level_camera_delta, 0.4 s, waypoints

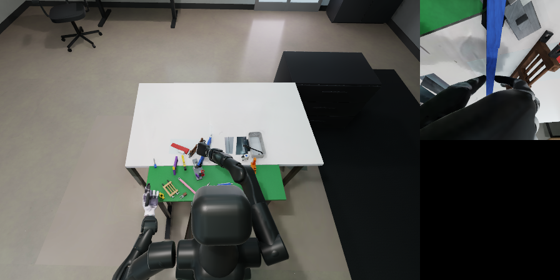R -30 1190 701, 14 87 47, -95 -1 30, 12, tips 3 95 165, 2 129 183, -10 96 122, -27 101 119, -48 106 117. L -322 1079 432, 10 -70 71, -32 65 69, 19, tips -4 104 163, -3 145 171, 7 110 114, 24 113 115, 42 111 114. Camera 1249, 1 83 56, 100 -1 0

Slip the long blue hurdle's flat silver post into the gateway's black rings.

R499497499500499500488t500500500i500500500 L500500500500500500505t500501500i500499500
